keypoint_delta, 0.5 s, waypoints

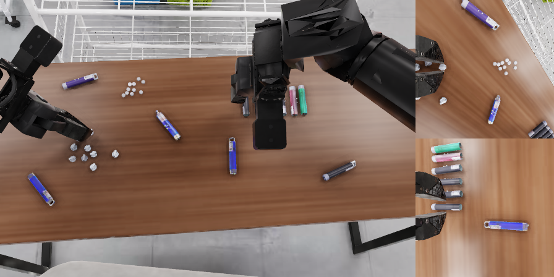R 118 812 375, 0 99 17, -100 0 -3, 19. L -195 837 316, 46 88 10, 71 -30 -64, 13. Camera 901, 5 94 34, 100 -5 0

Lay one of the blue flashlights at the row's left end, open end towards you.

R500495500495501500504500500 L500500500503499497497501503
